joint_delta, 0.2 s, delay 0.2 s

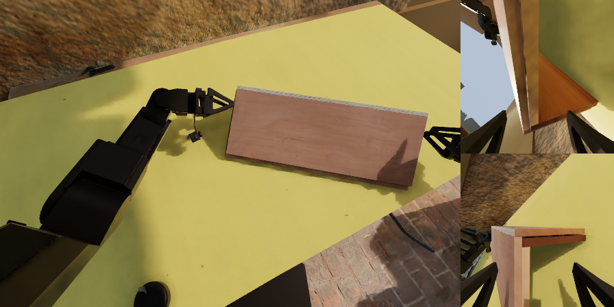R joints -13 40 -16 -39 -104 60 75, 524 -495 90, 72 68 -17, 37 -57 -73, 83. L joints 34 -11 -24 50 -95 41 64, 625 34 85, 12 -97 -22, 57 25 -78, 67. Torso joints 76. Base. Camera 219 26 519, 50 0 -87, 0 -100 0

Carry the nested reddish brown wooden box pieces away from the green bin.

R492552535513446465518502 L506469513538536446538499 B500500500
